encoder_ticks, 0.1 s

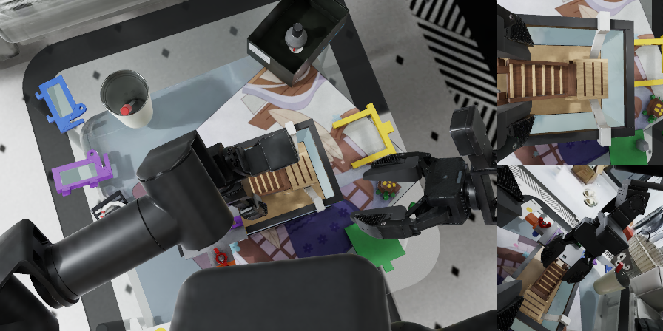R joints -36 -105 91 -137 -73 -8 19, 220 -184 265, 32 79 -52, 64 -58 -50, 74. L joints -47 20 -78 -111 12 77 -35, 313 -56 110, 0 -32 -95, -100 0 0, 48. Camera 130 16 1174, 20 -7 -98, -33 -94 0
1642,855,3083,489,1214,1957,2269,74,1516,2280,1157,785,2182,2929,1646,48

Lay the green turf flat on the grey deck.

1642,855,3083,489,1214,1957,2269,74,1489,2234,1128,813,2180,2988,1641,3
